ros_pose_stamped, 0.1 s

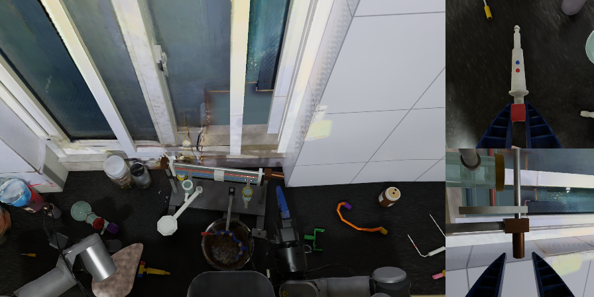R 423 -186 280, 96 14 25, -26 4 97, 31. L 285 485 70, 19 53 -83, 93 -37 -3, 13. Camera 45 -24 1316, 45 1 -89, -1 -100 -2
right_pose: {position: {x: 0.4234, y: -0.1860, z: 0.2804}, orientation: {x: 0.383, y: 0.480, z: 0.576, w: 0.541}}
right_gripper: {position: 0.0314}
left_pose: {position: {x: 0.2845, y: 0.4850, z: 0.0702}, orientation: {x: -0.795, y: -0.531, z: -0.235, w: 0.175}}
left_gripper: {position: 0.0127}

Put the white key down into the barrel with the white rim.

right_pose: {position: {x: 0.4233, y: -0.1860, z: 0.2803}, orientation: {x: 0.383, y: 0.480, z: 0.575, w: 0.541}}
right_gripper: {position: 0.0317}
left_pose: {position: {x: 0.2866, y: 0.4850, z: 0.0763}, orientation: {x: -0.794, y: -0.531, z: -0.239, w: 0.174}}
left_gripper: {position: 0.0000}
